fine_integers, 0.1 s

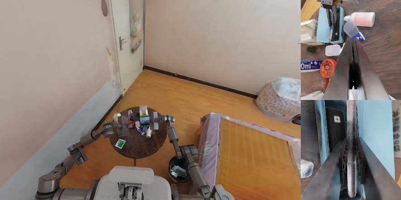R 749 -26 619, 40 45 -80, 86 11 49, 10. L 590 92 747, 41 -52 -75, -91 -18 -37, 0. Camera -114 -56 1858, 69 1 -72, 5 -100 3
74898,-2603,61853,18192,23153,9775,996,59015,9237,74716,20775,-19322,10680,0

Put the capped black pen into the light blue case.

74898,-2605,61849,18212,23165,9772,700,59043,9226,74725,20761,-19321,10672,0
